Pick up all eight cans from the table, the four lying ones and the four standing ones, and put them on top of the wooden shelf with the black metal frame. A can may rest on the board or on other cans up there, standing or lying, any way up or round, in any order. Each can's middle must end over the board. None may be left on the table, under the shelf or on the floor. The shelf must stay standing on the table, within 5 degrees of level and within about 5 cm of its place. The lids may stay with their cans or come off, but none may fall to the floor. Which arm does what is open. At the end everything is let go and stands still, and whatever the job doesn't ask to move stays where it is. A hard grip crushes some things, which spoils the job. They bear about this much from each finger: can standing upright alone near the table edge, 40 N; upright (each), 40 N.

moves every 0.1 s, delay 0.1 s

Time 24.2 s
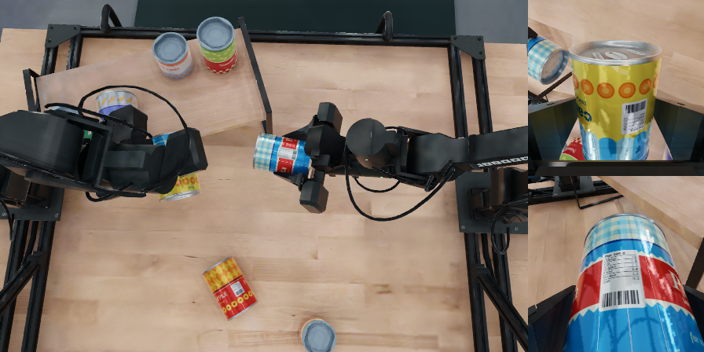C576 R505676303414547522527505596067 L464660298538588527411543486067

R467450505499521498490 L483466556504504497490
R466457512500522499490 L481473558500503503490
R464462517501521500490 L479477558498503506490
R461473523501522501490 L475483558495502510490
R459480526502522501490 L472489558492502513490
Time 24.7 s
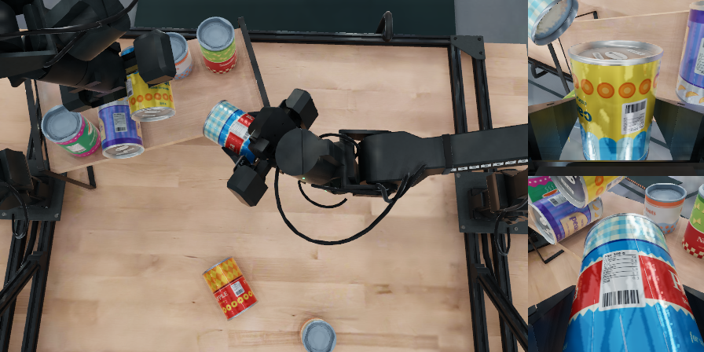C576 R487654308428547551560504580067 L456646327539589525410542491067

R459494529503522502490 L465507549489502516490
R459503529503522502490 L458522540488501517490
R462515527502518502490 L466538516491501514490
R465522525502514502490 L476545496494501509490
R476527516501507502490 L490543491497500504490
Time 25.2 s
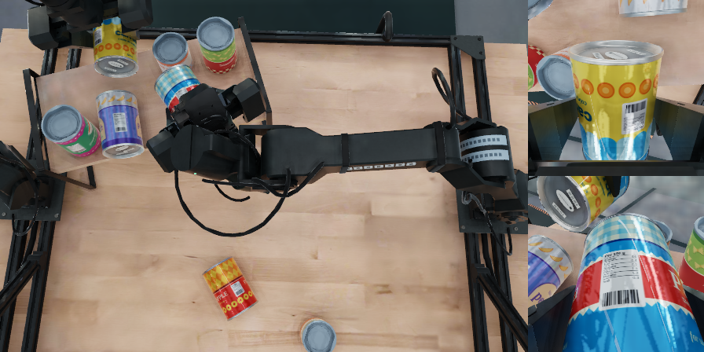C576 R467655322449542575583502555067 L440654344517598508402518489067

R486529509500503501490 L496535496
R495523504 L500524499
R498516501 L500515500
R500508500 L500507500
R500504500 L500505500
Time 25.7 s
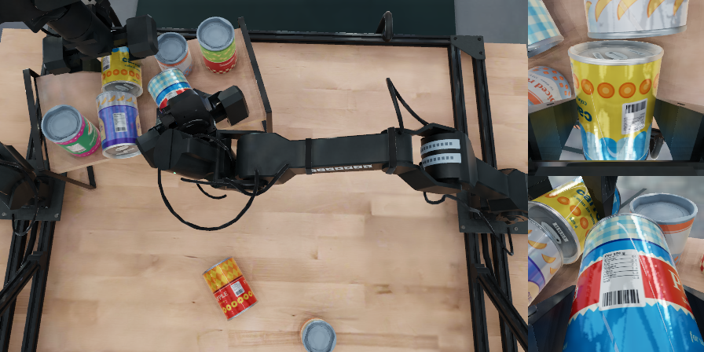C576 R462667326452541578586502551067 L438668342515599507402515488067

R500502500500500500514 L499503500499500500514
R500502500500500499513 L500502500499500500514
R500501500500500500511 L500500500500500500511
hold
hold
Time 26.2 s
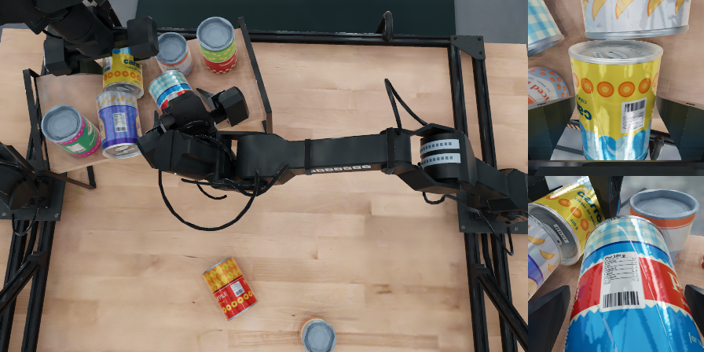C576 R462667326452541578586502551078 L438669342515599506402515488079

hold
hold
R501496497 L499494500
R503490495 L498487499
R509480488 L496469495503500500500
R513472481 L494455492505500501500
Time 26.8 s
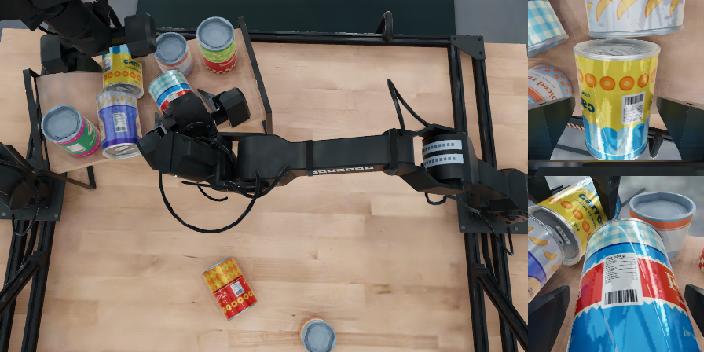C576 R463665324453541578586502551078 L437665342515599507402516488079

R520475470499498498500 L502453475510509499500
R525480462498496497500 L510460458512518498500
R529491456497491495500 L517474452510527497500
R529499456498488494500 L517485454507532497500
R529507456498485492500 L519496456505535498500
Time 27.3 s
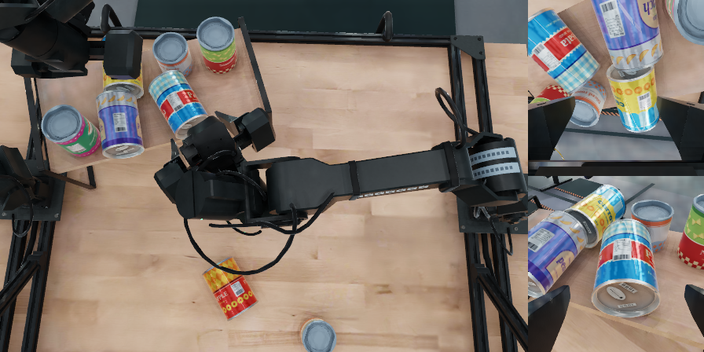C576 R474655307448545572581500558078 L441646326522596517403519518079

R528510456498483492500 L520500457504536498500
R528514456497482492500 L521507459504535499500
R528516457497482492500 L522510459504535499500
R528518457498482492500 L522515460504535499500
R528520457498482493500 L523517461505535500500
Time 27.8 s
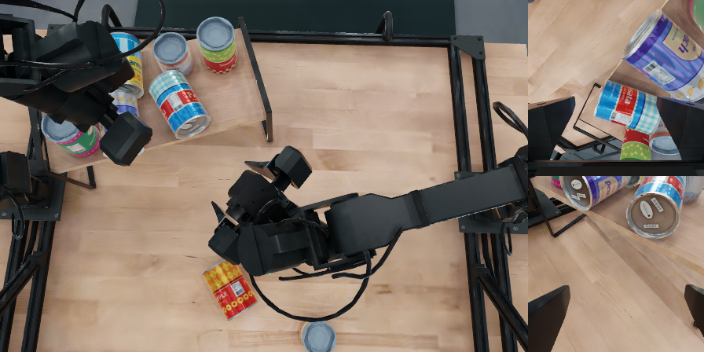C576 R488660284437557553561494579078 L450648304533594506433519572079

R528521458498481493500 L523522461505535500500
R528523459497481493500 L523524462505535500500
R528523459498482493500 L523526463506534501500
R528524459498482493500 L524528463506534501500
R528524459498482493500 L524529463506535501500
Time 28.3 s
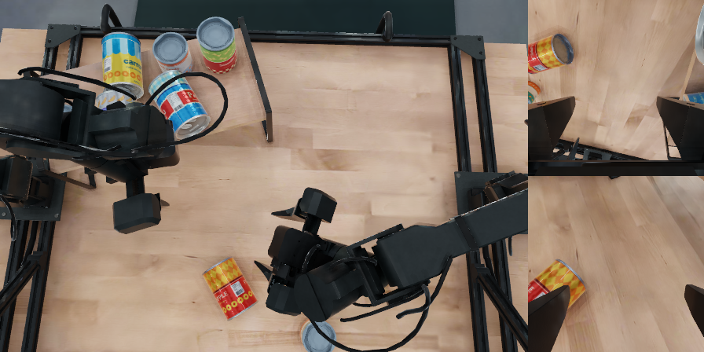C576 R502671263431567529532492594078 L461660285532594493487512598079

R528525460497482493500 L524531464506535501500
R528524460498482494500 L523531462505535501500
R528524460498482494500 L524532462505534500500
R528524460498482494500 L524531461505534500500
R529524459498482493500 L524531459505534500500
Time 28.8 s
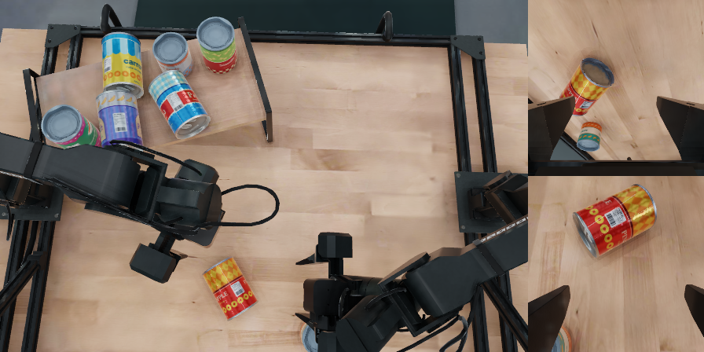C576 R515683243434575504501495600078 L472676266524596483546504589079

R528522460498482494500 L524530458504533500500
R528522460499482494500 L523529459504532500500
R521516471499487496500 L518521469503524500500
R515511481500492497500 L512514478502515500500
R506505492 L505507490500506500500
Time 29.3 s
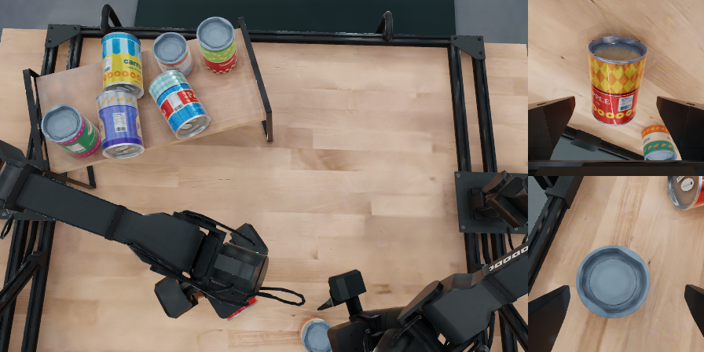C576 R527692225443581485474499597078 L482690248513597478584501555079

R502502497 L501503497
hold
hold
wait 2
R496511499 L502512498
R492521497499500500500 L503525497501501500500
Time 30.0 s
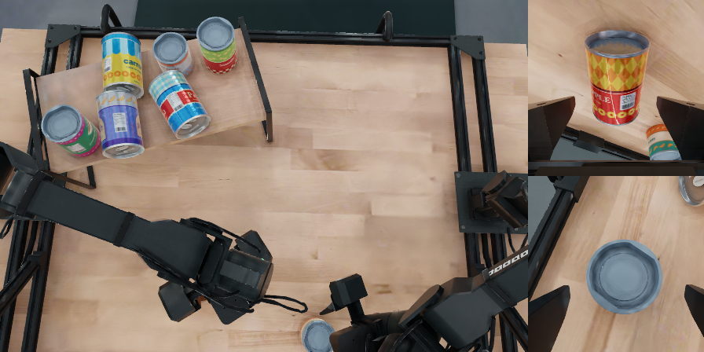C576 R528693223444581485472499596078 L483692246513597478585501552079

R489527497 L503532496
R489527496 L504533495
R492520498 L503524496
R495512498 L501515498
R497505499500500500477 L500506499500500500483
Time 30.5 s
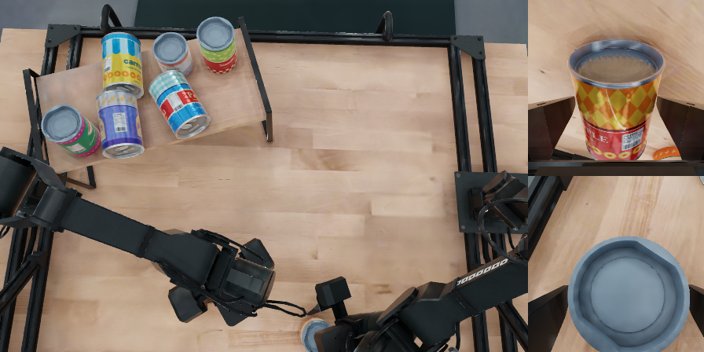C576 R524705222444581484473500596078 L484705244513597478586500551079

R499502500500500500477 L500503499500500500483
R499499499500500501478 L500501500500500500482
R500499500500500500488 L500500500500500500489
R500488500500500500488 L499490501500500501489
R500478500500500500488 L499479501500500501489
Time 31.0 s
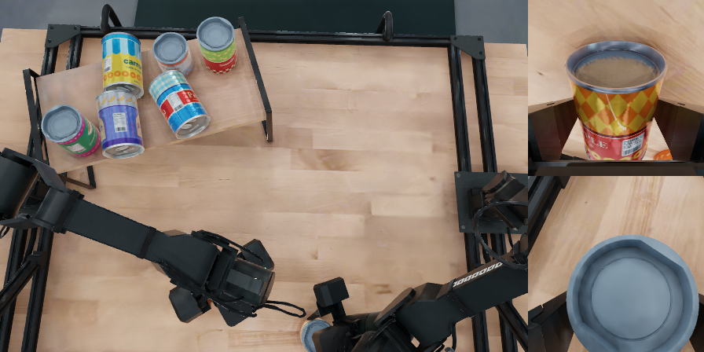C576 R523705222444581484473500596061 L484705244513597478586500551067

R500469500 L500469500
R500467501 L500466499
R500479500 L500478500
R500492499 L500492500
hold
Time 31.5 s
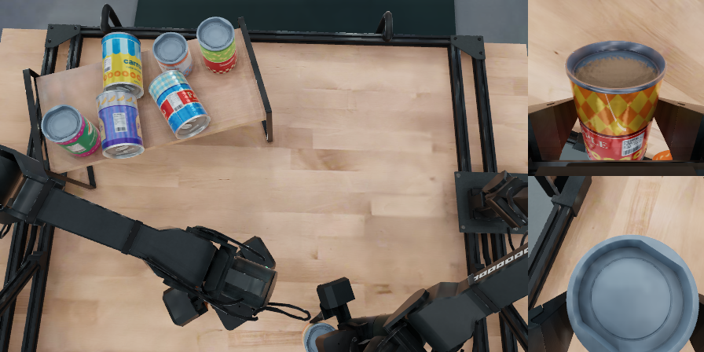C576 R523693222444581484473500596061 L484693244512597478586501551067

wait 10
R498496506500501500490 L497492505500496499490
R495493513 L494484510500492499490
R490486526500503500490 L488469522500483497490
R487482536501504499490 L483458531499475497490
R486480542502505499490 L481455541499470496490
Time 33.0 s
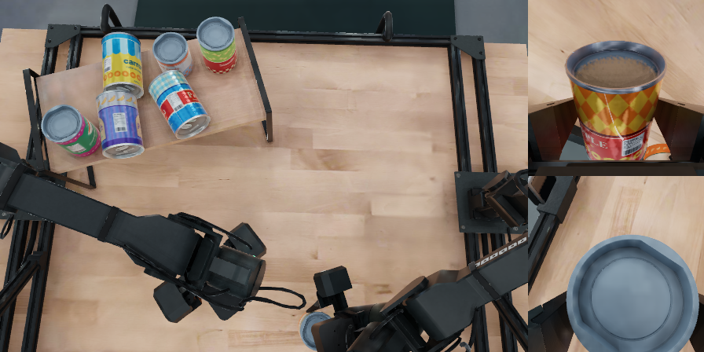C576 R521689229444582486475500597061 L481685250518597481576499564067

R487480543502505499490 L482456544499469496490
R487478543501505499490 L482461548498469496490
R487477544501506499490 L482463550498468496490
R488475543501505499490 L482468553497468497490
R489475543501505499490 L483470553497468497490
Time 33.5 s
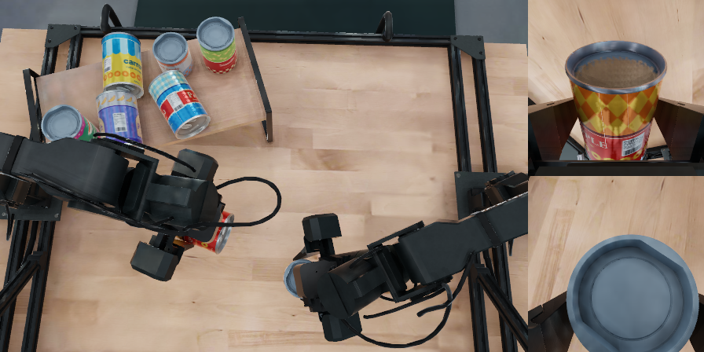C576 R514678251445583493485498599061 L473664273532595493531497595067

R489474542500505500490 L483473554497467497490
R489475542500505500490 L481475553496467497490
R489475542501505500490 L480478553496466498490
R489475543501505501490 L479480553496466499490
R488478543500505501490 L476483551496467499490
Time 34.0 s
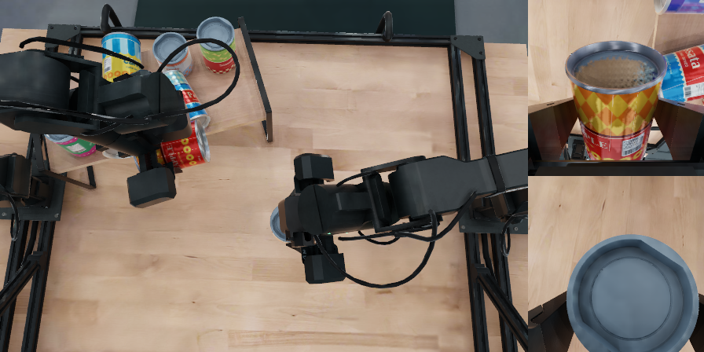C576 R509665273444583499494497600061 L465651300535593508474502596067

R486479543500506500490 L474484550496466499490
R484482543500506500490 L470488547496466500490
R484484544500505501490 L468490546496466500490
R482489545499505501490 L463495542496466500490
R480491545499505501490 L460498538496465500490
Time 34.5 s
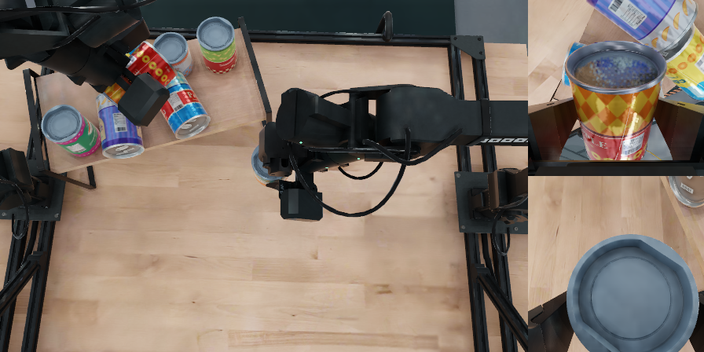C576 R501656295443582504504498600061 L451645325526594521424507565067

R478497545499505501490 L456504530496465501490
R477500544500505501490 L453509523496465502490
R475507543500504501490 L448518513497467502490
R475512542500504501490 L444525505497469502490
R476517536 L450533496498477501490
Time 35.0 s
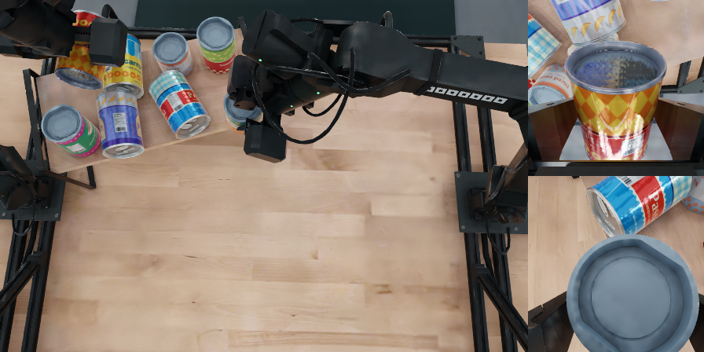C576 R490656317442581508512499599061 L428649337509596526401506509067

R477518531500502501490 L459538492499484501490
R485520519 L477538493500493501490
R492522510 L490534497500497500490
R497518503 L498524499
R499513501 L499516500
